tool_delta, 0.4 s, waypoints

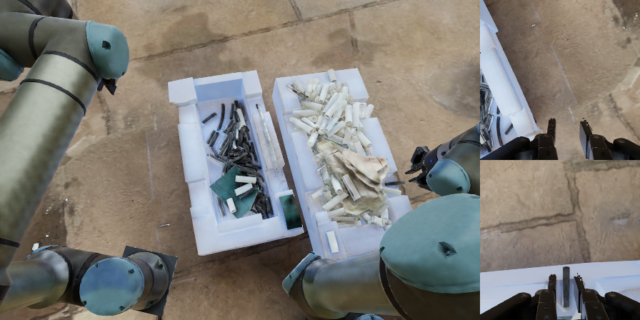R 530 826 244, 0 100 0, 10 0 -99, 22. L -339 601 414, 0 100 0, -97 0 22, 30. Camera 1056, 0 94 34, 100 0 0

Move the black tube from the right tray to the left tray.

R499501514500500500501 L500500500500500500499
